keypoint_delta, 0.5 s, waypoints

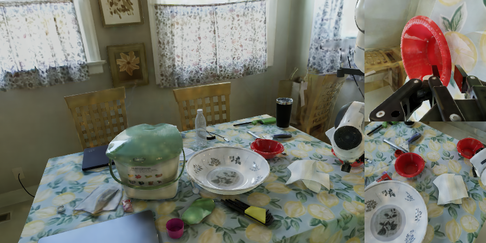R 633 550 857, 50 61 62, -39 80 -47, 27. Camera 614, -3 37 93, 100 7 0

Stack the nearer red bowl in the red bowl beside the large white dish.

R513524518498508497501500500
